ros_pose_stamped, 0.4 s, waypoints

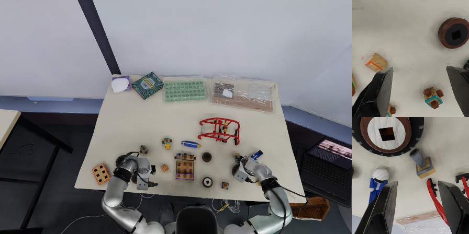R 334 -264 86, 38 -6 -92, 45 89 12, 44. L 253 212 102, 2 3 -100, -1 100 3, 57. Camera 71 60 1021, 48 2 -88, 4 -100 0
right_pose: {position: {x: 0.3339, y: -0.2644, z: 0.0862}, orientation: {x: 0.239, y: 0.951, z: 0.016, w: 0.195}}
right_gripper: {position: 0.0436}
left_pose: {position: {x: 0.2528, y: 0.2120, z: 0.1021}, orientation: {x: -0.006, y: 1.000, z: 0.013, w: 0.009}}
left_gripper: {position: 0.0571}

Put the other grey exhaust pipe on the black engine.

right_pose: {position: {x: 0.3410, y: -0.2648, z: 0.0741}, orientation: {x: -0.037, y: 0.972, z: 0.010, w: 0.230}}
right_gripper: {position: 0.0426}
left_pose: {position: {x: 0.2530, y: 0.2115, z: 0.1029}, orientation: {x: -0.004, y: 1.000, z: 0.011, w: 0.010}}
left_gripper: {position: 0.0576}
